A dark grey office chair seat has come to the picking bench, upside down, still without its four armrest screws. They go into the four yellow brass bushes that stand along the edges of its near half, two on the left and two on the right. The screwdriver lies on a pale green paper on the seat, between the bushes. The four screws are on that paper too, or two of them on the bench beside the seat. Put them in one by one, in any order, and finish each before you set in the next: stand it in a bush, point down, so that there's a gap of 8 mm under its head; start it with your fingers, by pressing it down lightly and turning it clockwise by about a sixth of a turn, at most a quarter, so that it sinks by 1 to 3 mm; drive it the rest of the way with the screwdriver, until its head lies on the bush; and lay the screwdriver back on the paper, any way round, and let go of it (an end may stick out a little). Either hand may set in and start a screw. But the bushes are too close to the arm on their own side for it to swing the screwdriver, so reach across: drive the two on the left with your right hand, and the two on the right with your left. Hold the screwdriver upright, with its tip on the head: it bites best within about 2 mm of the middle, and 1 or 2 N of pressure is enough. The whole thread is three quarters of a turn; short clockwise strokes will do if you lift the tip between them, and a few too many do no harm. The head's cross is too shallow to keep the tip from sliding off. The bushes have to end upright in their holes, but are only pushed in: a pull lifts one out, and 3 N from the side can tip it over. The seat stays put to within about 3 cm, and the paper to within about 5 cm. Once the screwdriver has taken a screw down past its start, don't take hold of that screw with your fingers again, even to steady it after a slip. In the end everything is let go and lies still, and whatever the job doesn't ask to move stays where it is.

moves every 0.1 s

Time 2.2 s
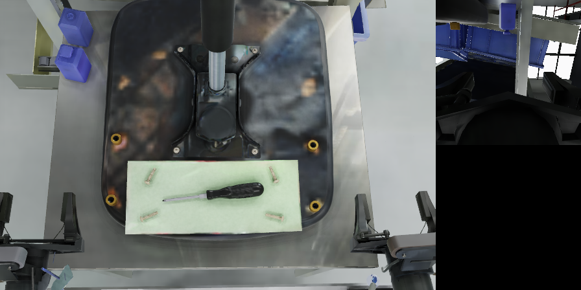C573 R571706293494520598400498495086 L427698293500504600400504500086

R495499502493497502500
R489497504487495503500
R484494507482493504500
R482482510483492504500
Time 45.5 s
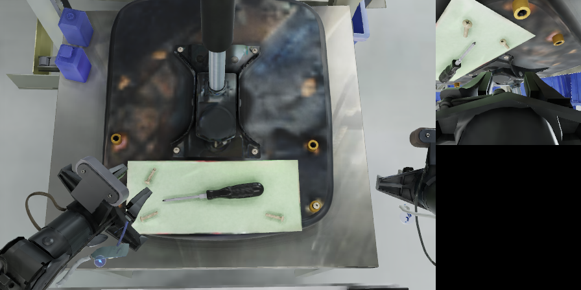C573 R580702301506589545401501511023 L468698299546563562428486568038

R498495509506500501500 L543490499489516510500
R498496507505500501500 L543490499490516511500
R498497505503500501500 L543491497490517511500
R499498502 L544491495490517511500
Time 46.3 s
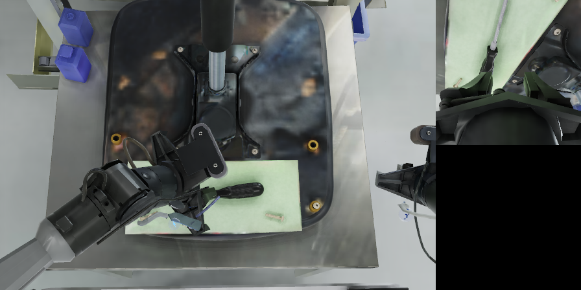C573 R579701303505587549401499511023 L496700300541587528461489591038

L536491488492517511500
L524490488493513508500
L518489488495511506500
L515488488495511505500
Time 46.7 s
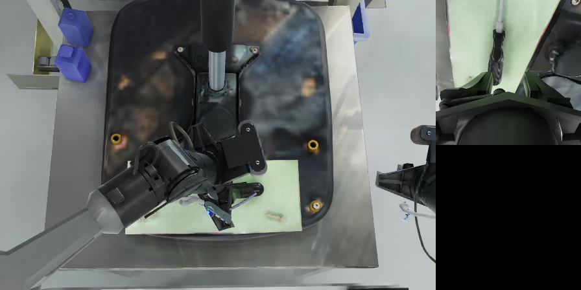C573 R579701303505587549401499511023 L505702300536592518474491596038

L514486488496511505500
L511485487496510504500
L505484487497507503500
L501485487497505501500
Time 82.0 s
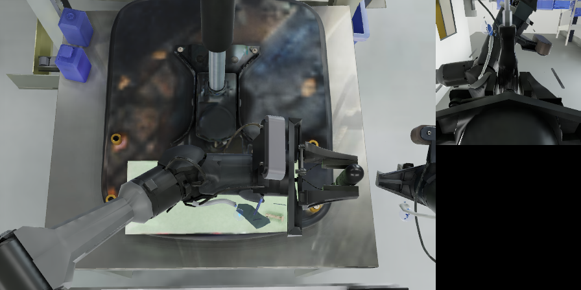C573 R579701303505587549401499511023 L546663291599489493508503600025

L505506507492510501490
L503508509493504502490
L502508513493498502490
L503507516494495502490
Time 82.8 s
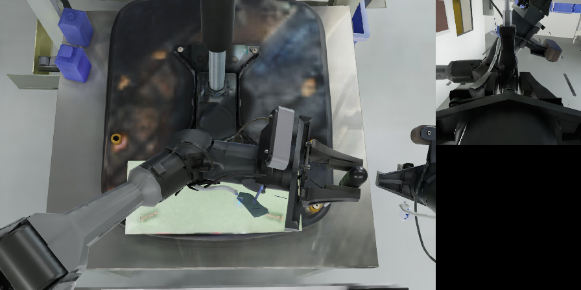C573 R579701303505587549401499511023 L547664291598489484516508598025

L501503509497496501490
L500503504
L500503500
L500502499
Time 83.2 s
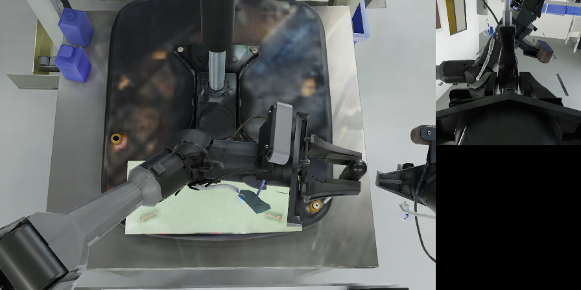C573 R579701303505587549401499511023 L547665293599490488513510599025

hold
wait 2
L499502499502493500490
L499505499503485501490
L499505499505479501490
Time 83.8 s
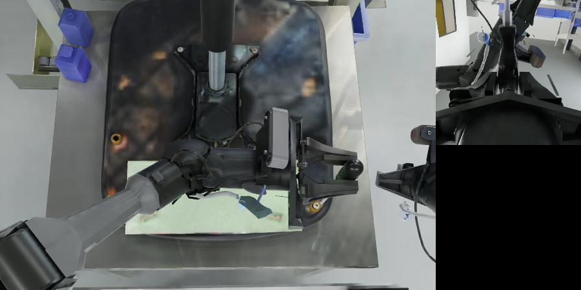C573 R579701303505587549401499511023 L547669294600492498503511599025

L499500497506477500490
L498497496507477499490
L498497496507477499490
L498497495508478500490
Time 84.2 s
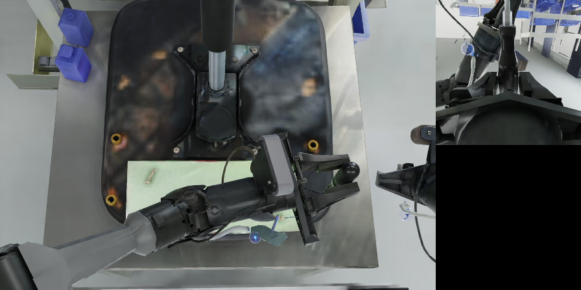C573 R579701303505587549401499511023 L547672295597495526475507596025

L498496494509478500490
L499491493509487499490
L499487493509494498490
L500487492508501498490
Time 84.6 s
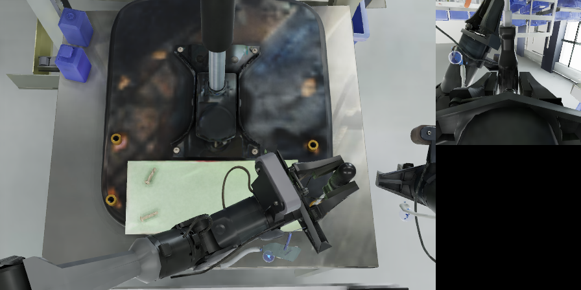C573 R579701303505587549401499511023 L546674296590497543458505590025

L502487490509503498490
L502487489509504498490
L503487488509504498490
L503487489508504497490
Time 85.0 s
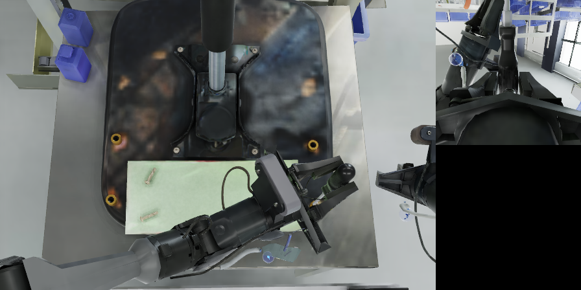C573 R579701303505587549401499511023 L546674295591497542458503591025

L502487491506503497490
L501489495504502497490
L500492498
L500496500
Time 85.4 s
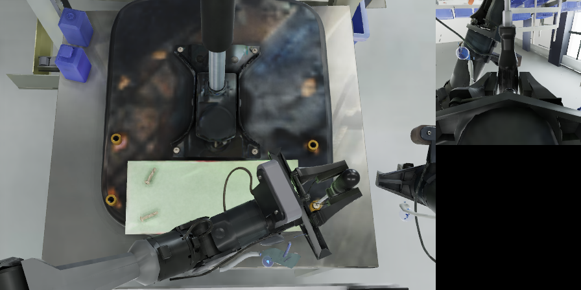C573 R579701303505587549401499511023 L546671293592493539461499592025

L500498501
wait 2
L500503501
L501507501
L501517501499500502490
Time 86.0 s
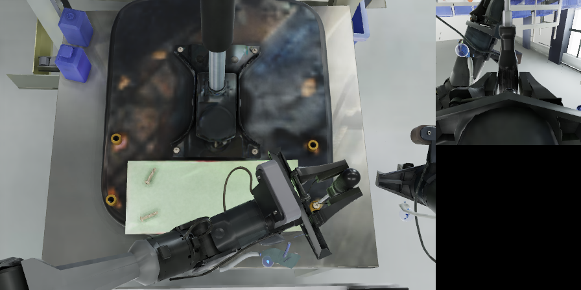C573 R579701303505587549401499511023 L546670293592491539461499592025

L502529501498500506490
L503536500497507509490
L503538500497514511490
L502529499497520509490
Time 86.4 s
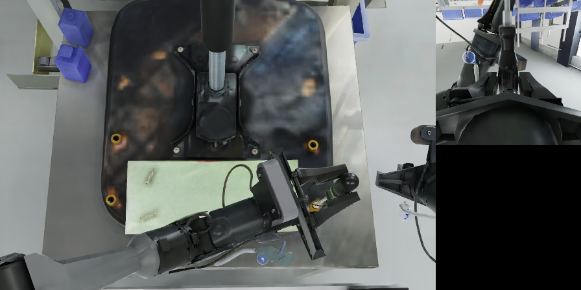C573 R579701303505587549401499511023 L547674292595494530470497595025

L502527499497522508490
L502526499497522507490
L502525501497521507490
L502525502496521507490
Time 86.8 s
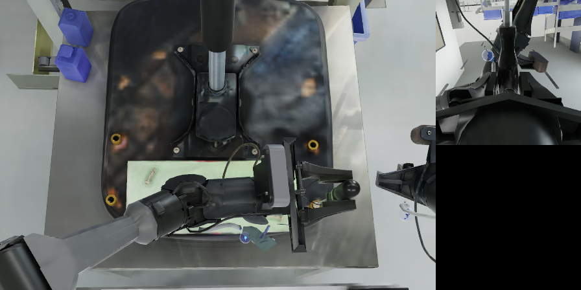C573 R579701303505587549401499511023 L547674289600494502498494600025

L501524503495520507490
L500508505494512502490
L500492508493504498490
L502489517489498499490
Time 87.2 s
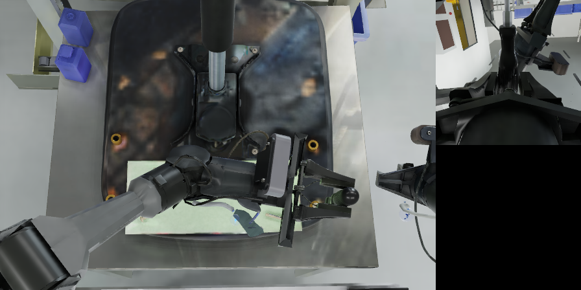C573 R579701303505587549401499511023 L546673286598494482518494598025

L504485525486496500490
L504487531484495502490
L504490534483494503490
L504496530486493503490
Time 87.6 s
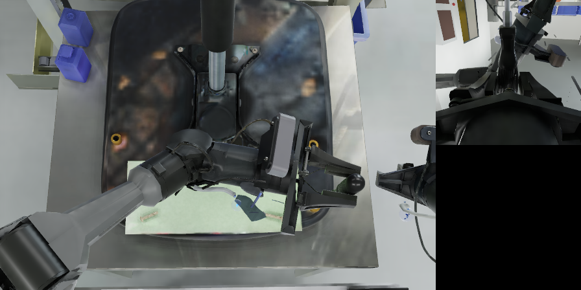C573 R579701303505587549401499511023 L547667289598493480520503598025

L504501524489493502490
L504503521491492501490
L504504520492492500490
L504504520493492500490
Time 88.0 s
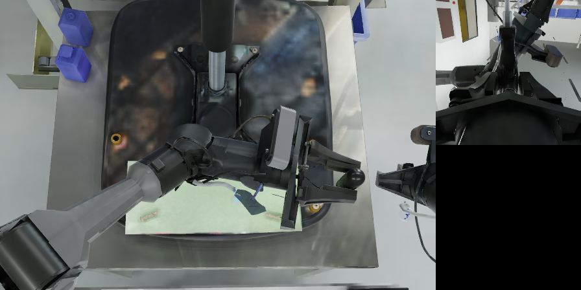C573 R579701303505587549401499511023 L547667291598493480520506598025

L504503520493492500490
L503502518494492500490
L502501515495493500490
L501501509497496500490
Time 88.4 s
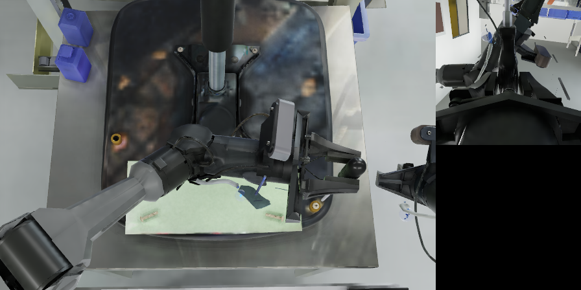C573 R579701303505587549401499511023 L548667295599492487514510598025

L500502504
L499502500
L499502499
hold
